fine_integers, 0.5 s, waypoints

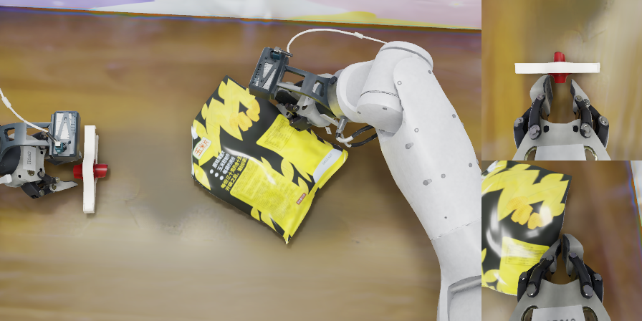R 589 -58 27, 18 57 -80, 95 -31 0, 0. L 464 264 17, 7 -62 -78, -99 -12 1, 34. Camera 178 -16 1055, 30 2 -96, 6 -100 0
58860,-5842,2743,-21652,-15741,-7097,0,46386,26390,1685,19524,-17352,6728,3411

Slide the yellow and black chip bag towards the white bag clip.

58924,-6112,2690,-21685,-15836,-7093,0,46385,26390,1684,19524,-17361,6719,2974
